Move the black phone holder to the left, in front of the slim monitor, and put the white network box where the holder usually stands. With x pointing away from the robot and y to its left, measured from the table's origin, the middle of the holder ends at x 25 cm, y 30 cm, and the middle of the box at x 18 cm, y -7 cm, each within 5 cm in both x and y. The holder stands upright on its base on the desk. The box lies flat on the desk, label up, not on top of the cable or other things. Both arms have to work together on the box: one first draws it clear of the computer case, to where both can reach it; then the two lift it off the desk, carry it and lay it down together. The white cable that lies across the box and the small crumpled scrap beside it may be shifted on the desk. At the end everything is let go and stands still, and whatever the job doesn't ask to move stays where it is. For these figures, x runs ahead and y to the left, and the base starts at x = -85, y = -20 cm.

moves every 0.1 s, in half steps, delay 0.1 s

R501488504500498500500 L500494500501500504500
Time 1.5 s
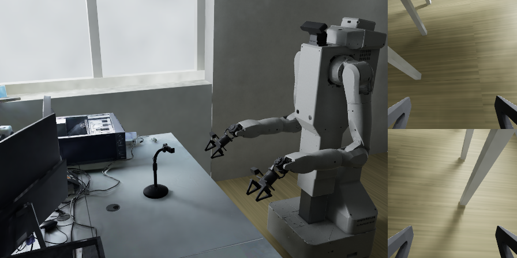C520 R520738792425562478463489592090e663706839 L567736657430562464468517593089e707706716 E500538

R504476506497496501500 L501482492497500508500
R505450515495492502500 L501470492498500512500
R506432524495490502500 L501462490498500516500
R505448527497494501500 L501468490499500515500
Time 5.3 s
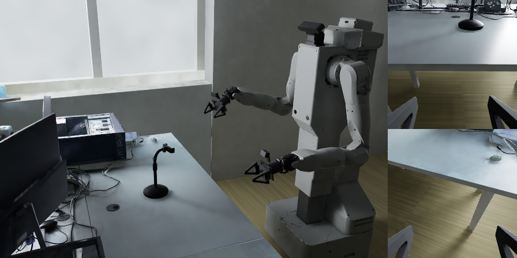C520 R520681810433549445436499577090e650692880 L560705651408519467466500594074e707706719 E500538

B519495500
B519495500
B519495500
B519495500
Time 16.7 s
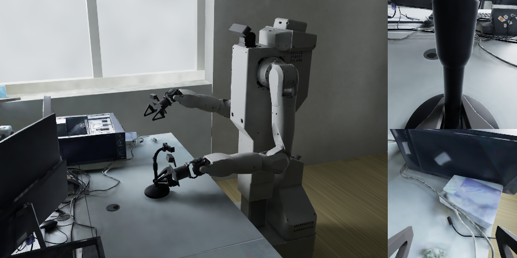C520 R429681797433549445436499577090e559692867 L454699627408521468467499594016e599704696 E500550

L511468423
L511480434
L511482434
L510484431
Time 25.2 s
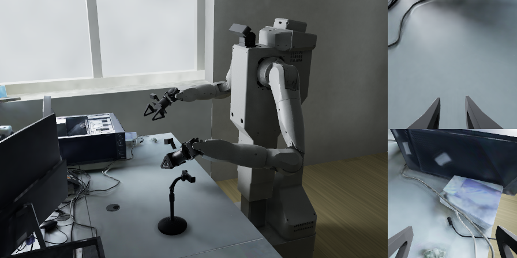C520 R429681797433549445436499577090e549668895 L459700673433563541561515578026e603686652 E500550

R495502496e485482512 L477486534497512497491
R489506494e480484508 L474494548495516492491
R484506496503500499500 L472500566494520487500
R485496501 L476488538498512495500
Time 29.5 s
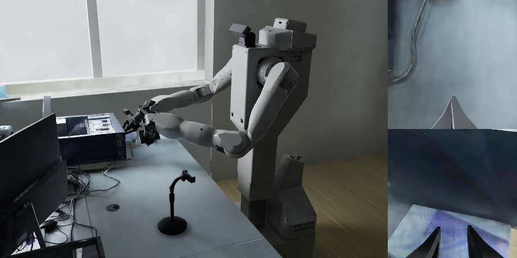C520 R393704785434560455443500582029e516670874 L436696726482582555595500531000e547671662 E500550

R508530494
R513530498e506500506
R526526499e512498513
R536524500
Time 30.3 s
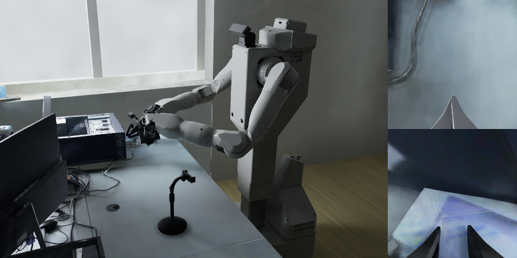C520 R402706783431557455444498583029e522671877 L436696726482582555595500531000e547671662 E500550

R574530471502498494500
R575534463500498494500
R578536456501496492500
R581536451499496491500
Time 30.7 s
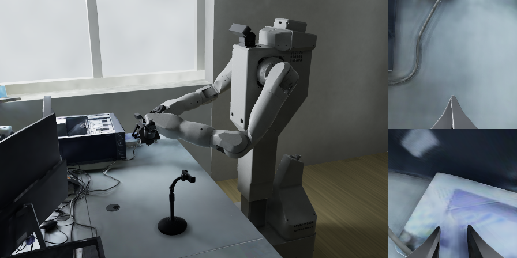C520 R411706779430556456445497584029e526673879 L436696726482582555595500531000e547671662 E500550

R581534451499494491500
R578536456500494489500
R563540465500494489500
R558542470500496489500
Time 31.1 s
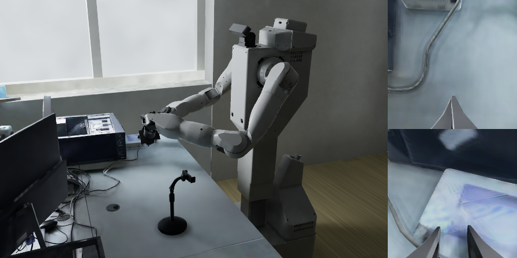C520 R419706773430556455445497583029e530675878 L436696726482582555595500531000e547671662 E500550

R554544473501496490500
R554544473501494490500
R552544474502494488500
R550544478500494487500
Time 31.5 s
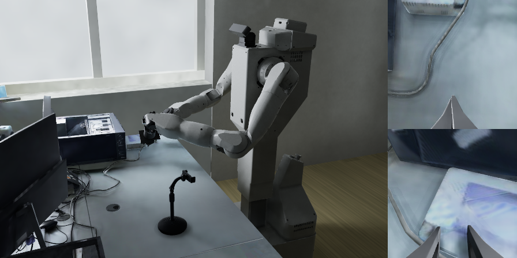C520 R423706770429555456446496584029e532677877 L436696726482582555595500531000e547671662 E500550

R548544479500494487500
R547544481500494487500
R547542481502494488500
R548544479502494488500
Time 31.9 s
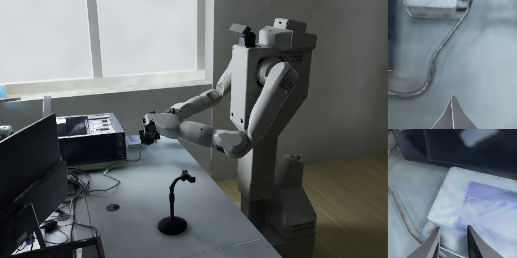C520 R425706769429554456446497584029e532678877 L436696726482582555595500531000e547671662 E500550

R542544483502494488500
R539544486502494488500
R536546488502494488500
R536546488502494488500
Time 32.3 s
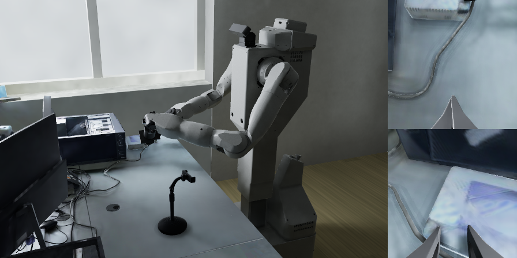C520 R426706768429554456445497584029e532677877 L436696726482582555595500531000e547671662 E500550

R500500500500500500500
hold
R505508498
R505508498
R505508498
R505508498
R505506498
R504506499
R504506499
R504506499
R504506499
R503504499
R503504499
R503504499
R503504499
R503504499
R503504499
R503504499
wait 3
R502496501501496498500
R502490501503494499500
R499474504505486498500
R495460507504482499500
R485450518506478502500 L495504509
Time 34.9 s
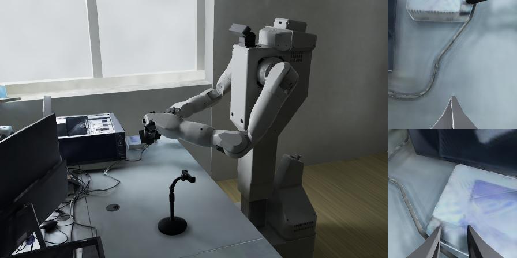C520 R430706768439560449435499576029e529672881 L436696726482582555595500531000e547671663 E500550

R468440529509476505500 L490506516
R460446535511472506500 L480508539
R447446542509474510500 L469510557
R446458544509476510507 L462510569
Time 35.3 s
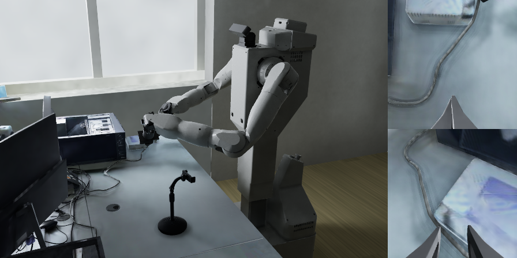C520 R428703771452565441421498562029e524664887 L433698731483582555595499531000e544671667 E500550

R455466537507478509507 L462510571
R460468528506482508500 L468508561
R460468528504480508506 L466512558
R459468530506476508505 L465518562
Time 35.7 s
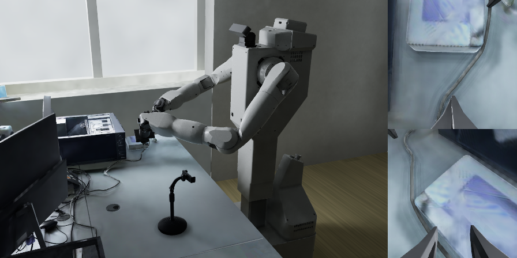C520 R426703776464568436412497547037e519655890 L427701743483582555595499531000e537670677 E500550

R458468529506484508500 L471516545
R453464530506482508505 L483526543
R458468529506472508505 L483542536
R451470536508470507508 L502552524
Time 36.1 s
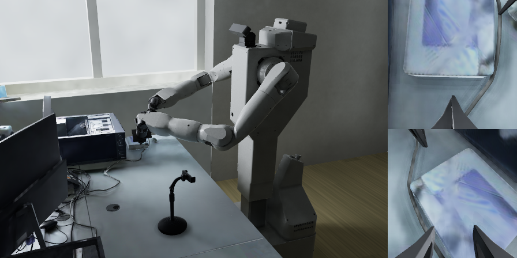C520 R423704782478572434404497529043e514650890 L421706751482581555595500531000e534671684 E500550

R445466540507472509506 L524550517
R445462535506472508508 L553538519
R452466534506470506505 L567526515
R459470519503482510500 L547514506
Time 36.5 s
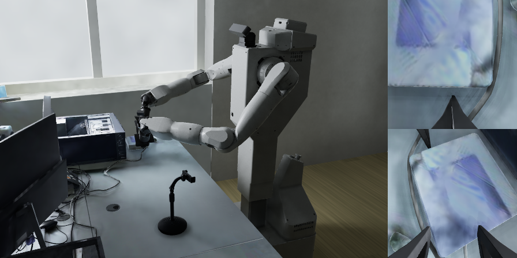C520 R418704791494577436400499508053e509646888 L429712756482581555595500530000e538675685 E500550

R462470512501482509505 L547510506
R469476516502472505505 L556506509
R464492523507470505506 L539498510
R455488518506472508500 L515506501
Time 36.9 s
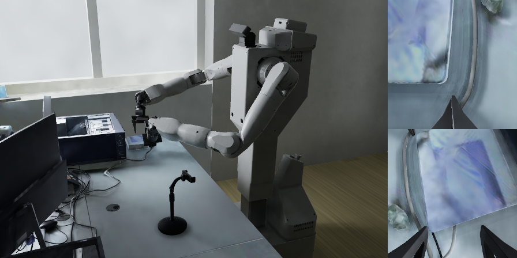C520 R415705796507579439400501491058e504646884 L438712758482581556596500530000e544679683 E500550

R464494506504474508500 L473504486
R471500498502478507500 L452496485
R480504495500484506500 L446492485e468482525
R482502496500488506500 L458490493e472486524
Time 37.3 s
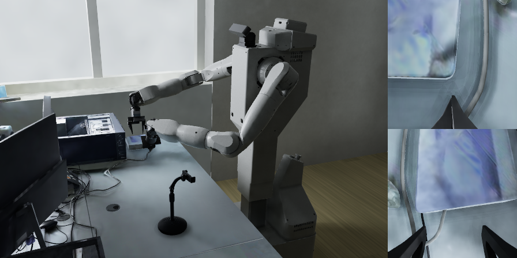C520 R412708797515581443403501476060e499647878 L431714754482582554595499532000e542678684 E500550

R484500496502490507500 L470494502
R484500496502492507500 L478498503
R482490491498494506500 L480498497
R484486492497494508500 L482496496
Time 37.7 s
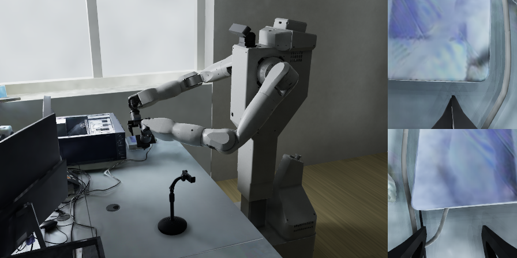C520 R413712797519581445404503471060e498648875 L426713753482582554595500531000e538675687 E500550

R484488496499494508500 L485496499
R486490497500494506500 L487496502
R484490496500494506500 L487496500
R483490494499494508500 L487496500
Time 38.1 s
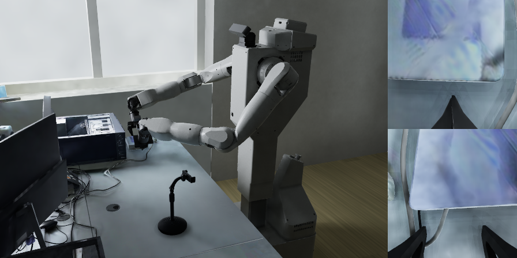C520 R413714798521582446405504468060e497649874 L423713753482582554595500531000e536674688 E500550

R483488494497496508500 L491496501
R484484496497498508500 L495498502
R484482496497498508500
R484480498497498508500
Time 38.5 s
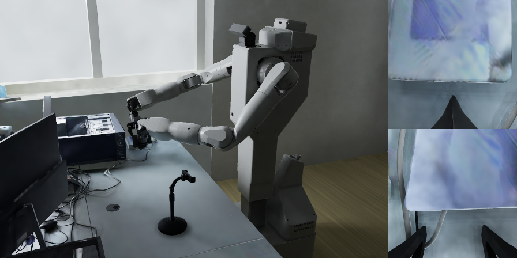C520 R413715797521582447405503467060e497649873 L422713753482582554595500531000e535673688 E500550

R486480497497498508500
R486482497497498508500
R487486500
R492490499
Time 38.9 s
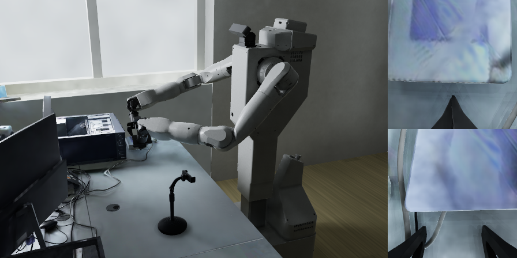C520 R412714797521582446406502466060e496649873 L422713753482582554595500531000e535673688 E500550

R494492500
R497498501
hold
hold
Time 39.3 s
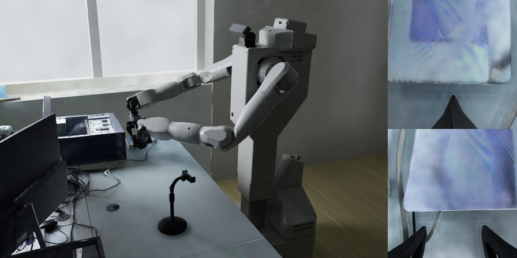C520 R411713797520582446406501466060e496649873 L422713753482582554595500531000e534673689 E500550

R499500496
R500500487 L497500501
R504500472 L492500504
R506500460 L490500505
R508500448 L487498512
R508500443 L487498519
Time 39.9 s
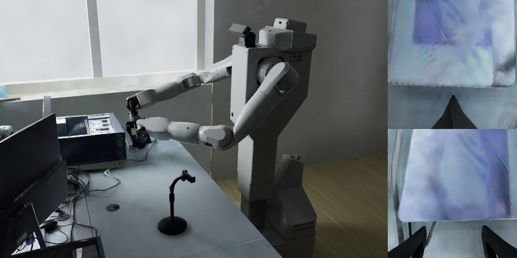C520 R411713792519582446406500467060e496649872 L421713754482582554595500531000e533672690 E500550

R509500446 L487500529
R512500443 L488498540
R516500442 L493500542
R523500436495494496500 L498496546
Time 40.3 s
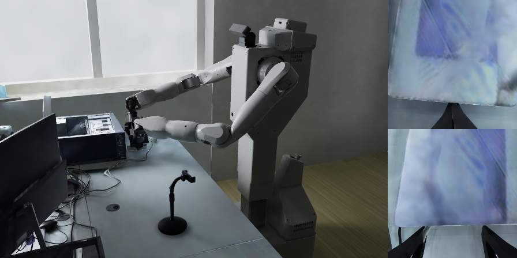C520 R409713790516585449405500470060e494650870 L417713753482584552594500533000e531670692 E500550

R527498437491494495500 L503494544
R526496439491492495500 L507492541
R526482439489492494500 L509478539504504501500
R528470440489492494500 L509464539504504501500
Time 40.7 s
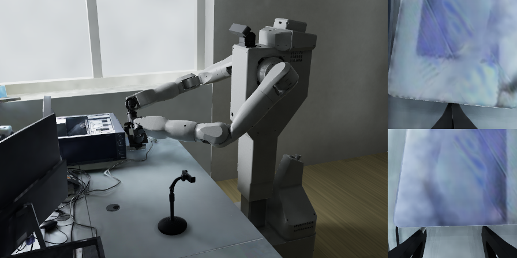C520 R409713790515586451405500470060e494649870 L417713753481584550594500535000e530670693 E500550

R528454440489492496500 L509446539506506502500
R525440443486492497500 L507432539508508503500
R522434444487492495500 L507424541508508503500
R523436447487492495500 L505422540509508503500
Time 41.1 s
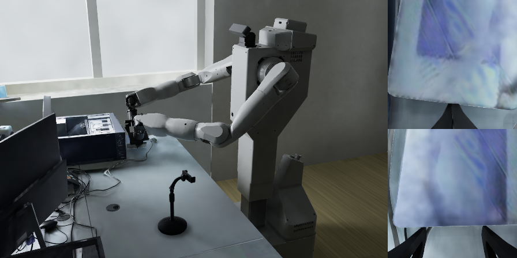C520 R409705790516586451405501470060e494647871 L417706753481585549594500535000e530669691 E500550

R523448447489492496500 L505436540509508503500
R525462447489492496500 L507452539508508503500
R525476447489492496500 L509468541508506501500
R525484449487492493500 L511476540508506501500
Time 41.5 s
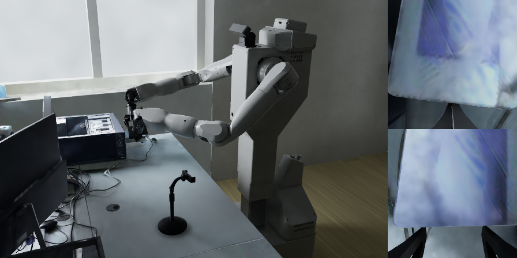C520 R409700790515586451405500470060e493645872 L417701753481585550594501535000e529667689 E500550

R525486449487492493500 L511480540508506501500
R525486449489492494500 L511480540508508501500
R523486447489492496500 L510482538508508501500
R523486449489492496500 L510482538508506501500
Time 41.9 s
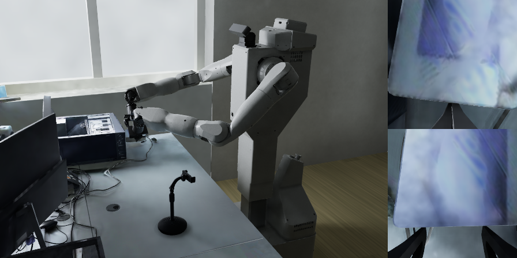C520 R409700790516585450405500470060e493645872 L417700753481584550594501535000e529667689 E500550

R523488447489492496500 L510482538508506501500
R523488447489492496500 L509482539508506501500
R523486449489492496500 L510482538506506502500
R523486449489492496500 L510482538506508502500
R523488447489492496500 L509482539508508501500
R523486449489494496500 L507482539508506501500
R523486449489494496500 L508482537506506500500
R523488449489492496500 L510482538506506502500
R525488449489492496500 L509482539506508502500
R523488449489492496500 L509484539508508501500
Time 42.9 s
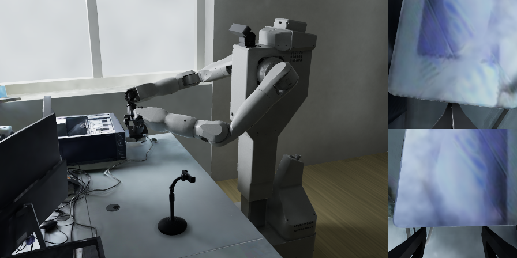C520 R409700790516585450405500470060e493645872 L417700753481584550594501535000e529667689 E500550

R523488449489492496500 L509484539508506501500
R523488449489492496500 L509484539508506501500
R527486442489492496500 L513484530506506502500
R531488432489492496500 L515482522506506502500
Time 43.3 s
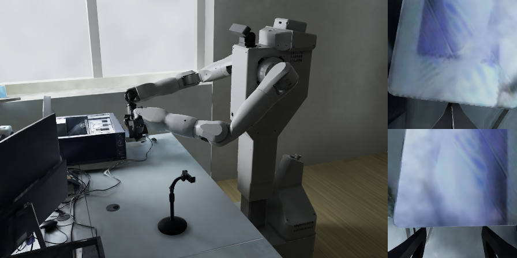C520 R409700789516585450405500470060e493645872 L417700752481584550594501535000e529667688 E500550

R539488414489494496500 L525482502506506500500
R547490398489494496500 L532486488506506500500
R554492384489492496500 L538486471508506501500
R560492381489490494500 L544492467509506499500
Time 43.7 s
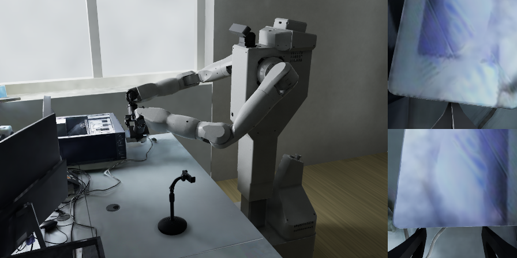C520 R412699781515585450404500471060e493646870 L420698744479584550594502535000e533668682 E500550

R556492392489492494500 L540492478507508498500
R553490394489492496500 L540490478506508500500
R556488391489492496500 L541488474506508502500
R556488391491492497500 L541488474508508501500
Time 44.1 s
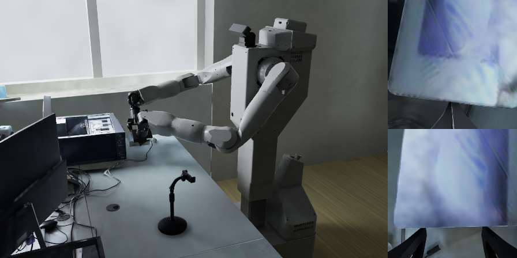C520 R418700769516585450404500470060e492649866 L426698732479584550594502535000e539670672 E500550

R558488387491492497500 L542494471507508498500
R560488387491492497500 L544494471507508498500
R556484391489492496500e494532451 L543492475508506501500
R557482389489492496500e494534447 L542492472508506501500
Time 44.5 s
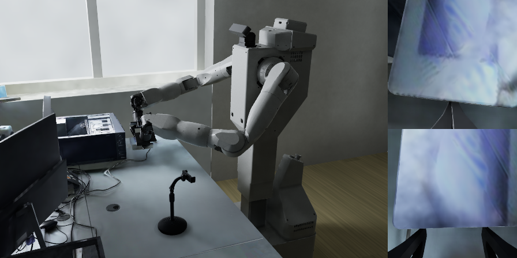C520 R424701756516585450405500470060e491652861 L432698719479584550593502535000e546671663 E500550

R562486386489492494500 L544494471507508498500
R560486392491492495500 L544496473507508498500
R558482391491492497500 L544494473507508498500
R558480391490492499500 L544494473507508498500
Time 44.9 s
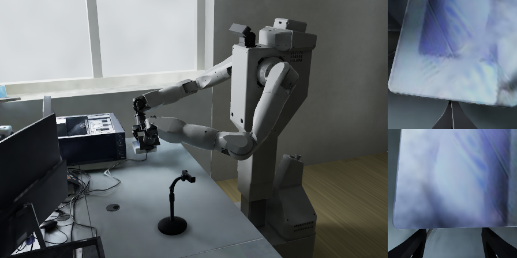C520 R430702743517585450405501470060e490657854 L438698706479584550593502536000e554671655 E500550

R557478393490492499500 L542494477507508498500e534506476
R556478392491494497500 L541496474509508499500
R554478390491494497500 L540498472506508500500
R553478394491492497500 L539500476507506498500
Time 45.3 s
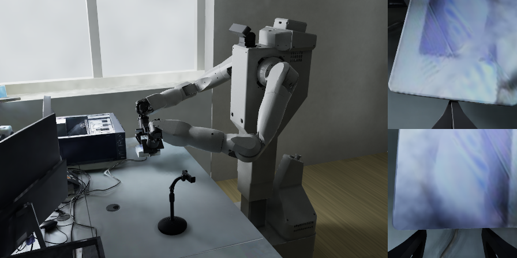C520 R436702730517585450404501470060e489659846 L444698693479584550594503535000e561670649 E500550

R550476390491492497500 L535498472507506498500
R548474390491492497500 L532496469509508499500
R547474394490492499500 L532496471507508498500
R546474391490492499500 L530498468507508498500
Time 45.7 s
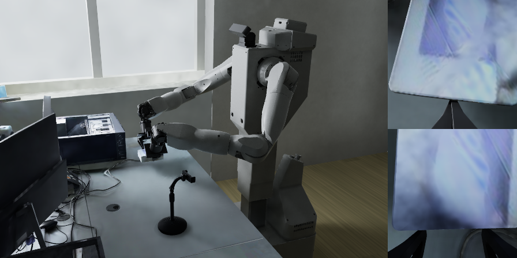C520 R441703715517585450405501469060e487662835 L449698678479584550594503535000e568667642 E500550

R544474390491494497500 L529500468507506498500e523482470
R543474392491494497500 L526502469510506497500e521480471
R542472390490494499500 L525498465507506498500
R540470389490494499500 L524498464507506498500
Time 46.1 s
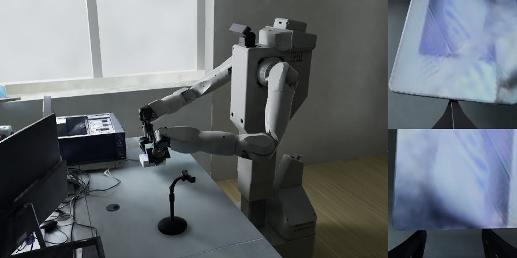C520 R445703701518585450405502469060e486663823 L453698664479584550594503535000e572664636 E500550

R540470393492494499500 L522498469509508499500
R540472393492494499500 L524502468509508499500
R539476393492494499500 L525504466507506498500
R537476403490494499500 L522504480508506496500e513482481
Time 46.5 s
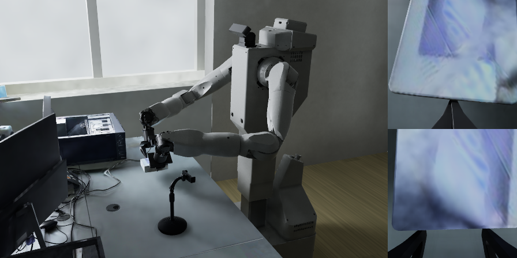C520 R448704687519585450405502468060e487664812 L457699651479584550594503535000e575660632 E500550

R538484407491496501500e513508428 L521512482508506496500e511482483
R536488407492496499500 L518516479509506499500
R531484426492496499500 L511510498509506499500
R531492439492496499500 L510520512509506499500
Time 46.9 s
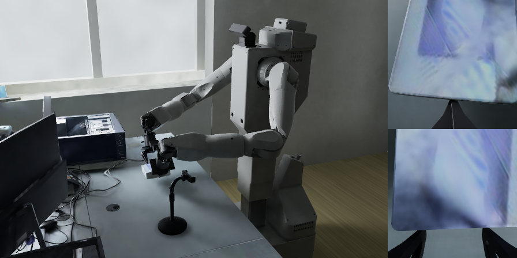C520 R451706678519585450405502468061e488665803 L459701641479584549593502536000e578658630 E500550

R528500446492496499500 L510528519509508499500
R527498450492496499500 L508524524509506499500
R529502455492496499500 L508528531507506498500e500502500
R525502460490496498500 L504526536506506500500e499500502
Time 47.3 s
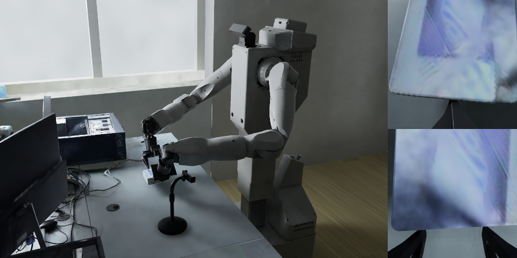C520 R451710675518585450405502468061e489666799 L461706638479585549593502535000e579658630 E500550

R523498459490496498500 L503518533509506499500
R525492460492494499500 L501514532509506499500
R524490462492496499500 L502518537509506499500
R523496466492496499500 L500518540508508501500
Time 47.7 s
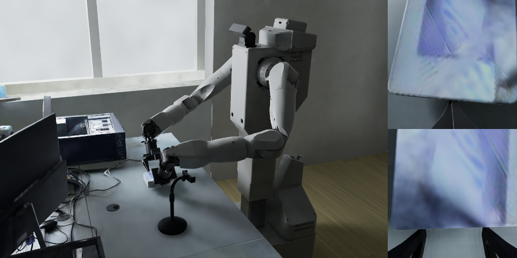C520 R452713674519584449405502468061e490667798 L461709637479584550593502536000e579658629 E500550

R525496466492496499500 L500516542508508501500
R522498468494496500500 L501518543509508499500
R522502470494498500500 L501518545509508499500
R519498471493498502500 L501516545507506498500
